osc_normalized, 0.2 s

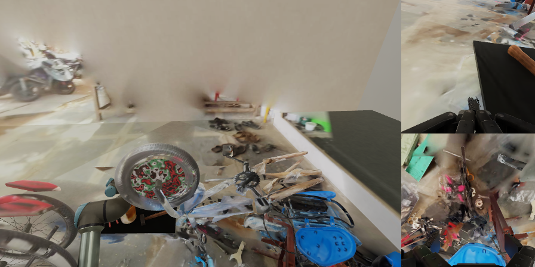R 374 -362 432, 45 1 -89, -2 100 1, 88. L 565 818 26, 44 -70 -56, -79 -60 13, 0. Camera -113 -180 1201, 73 50 -46, 57 -82 0

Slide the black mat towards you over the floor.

[0.000, 0.000, 0.000, 0.000, 0.000, 0.000, -1.00, 0.000, 0.000, -0.013, 0.000, 0.000, 0.000, 1.00]
